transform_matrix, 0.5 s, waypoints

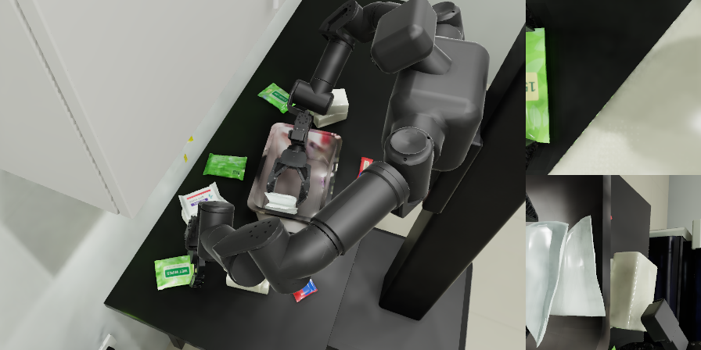R 273 125 85, -13 88 -46, 99 14 0, 77. L 443 390 0, 24 15 -96, -53 85 0, 89. Camera 59 803 1167, 23 -55 -80, -92 -39 1
right matrix: -0.061 0.990 -0.129 0.273 0.455 0.142 0.879 0.125 0.888 -0.005 -0.460 0.085; gripper: 0.077
left matrix: -0.813 -0.532 0.238 0.443 -0.511 0.847 0.149 0.390 -0.281 -0.001 -0.960 0.000; gripper: 0.089

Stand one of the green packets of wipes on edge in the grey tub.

right matrix: -0.070 0.990 -0.121 0.274 0.447 0.140 0.883 0.127 0.892 0.008 -0.453 0.088; gripper: 0.081
left matrix: -0.796 -0.583 0.165 0.430 -0.588 0.808 0.018 0.367 -0.143 -0.083 -0.986 0.062; gripper: 0.067
